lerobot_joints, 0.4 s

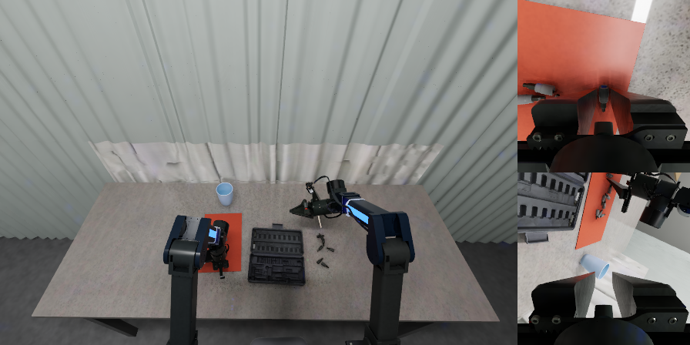R joints 3 125 86 -26 -59 4, 456 -87 209, 17 87 -46, -30 49 82, 21. L joints -8 127 63 -23 0 -108, 337 204 15, 0 -1 -100, -99 -17 0, 16. Camera -56 67 1016, 67 -2 -74, -3 -100 0
{"right_j1.pos": 2.7, "right_j2.pos": 124.7, "right_j3.pos": 85.6, "right_j4.pos": -25.7, "right_j5.pos": -58.9, "right_j6.pos": 4.2, "right_grip.pos": 25, "left_j1.pos": -7.5, "left_j2.pos": 127.4, "left_j3.pos": 63.0, "left_j4.pos": -22.7, "left_j5.pos": 0.2, "left_j6.pos": -108.4, "left_grip.pos": 19}

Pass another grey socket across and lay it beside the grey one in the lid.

{"right_j1.pos": 2.7, "right_j2.pos": 124.7, "right_j3.pos": 85.6, "right_j4.pos": -25.7, "right_j5.pos": -58.9, "right_j6.pos": 4.2, "right_grip.pos": 26, "left_j1.pos": -7.5, "left_j2.pos": 125.5, "left_j3.pos": 62.9, "left_j4.pos": -24.5, "left_j5.pos": 0.2, "left_j6.pos": -108.4, "left_grip.pos": 0}
